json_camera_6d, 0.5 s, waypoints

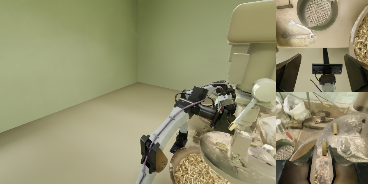R 410 163 552, 87 33 -36, -47 33 -82, 22. L 585 198 822, 38 92 4, -58 28 -76, 87. Camera 799, 0 -93 -36
{"right": {"position": [0.410, 0.163, 0.552], "rotation": [0.154, -0.883, -0.443, -0.466, 0.330, -0.821], "gripper": 0.022}, "left": {"position": [0.585, 0.198, 0.822], "rotation": [0.718, -0.265, -0.643, -0.583, 0.276, -0.764], "gripper": 0.087}}

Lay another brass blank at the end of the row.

{"right": {"position": [0.415, 0.165, 0.550], "rotation": [0.139, -0.879, -0.457, -0.485, 0.342, -0.805], "gripper": 0.021}, "left": {"position": [0.585, 0.198, 0.822], "rotation": [0.718, -0.265, -0.643, -0.583, 0.276, -0.764], "gripper": 0.087}}
